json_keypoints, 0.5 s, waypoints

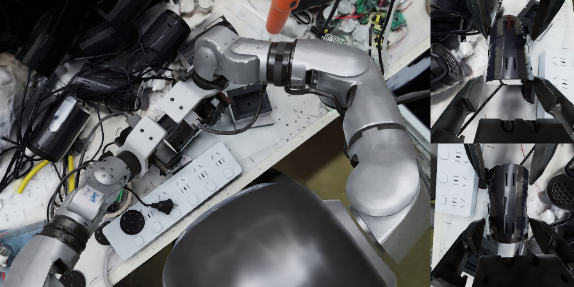R 276 -46 56, -10 38 -92, 96 27 0, 76. L 261 28 36, 20 -69 -69, -96 -29 1, 80. Camera 101 14 761, 14 -9 -99, -53 -85 0
{"right": {"points": [288.6, -91.4, 166.3, 229.9, -59.1, 55.8, 322.4, -33.6, 55.7]}, "left": {"points": [236.3, 111.3, 119.3, 212.9, 13.7, 36.7, 308.6, 42.2, 36.2]}}

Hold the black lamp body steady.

{"right": {"points": [287.5, -88.9, 156.9, 228.3, -57.0, 46.3, 321.8, -31.7, 46.0]}, "left": {"points": [235.0, 112.0, 108.9, 209.6, 15.4, 25.7, 305.6, 42.6, 24.8]}}
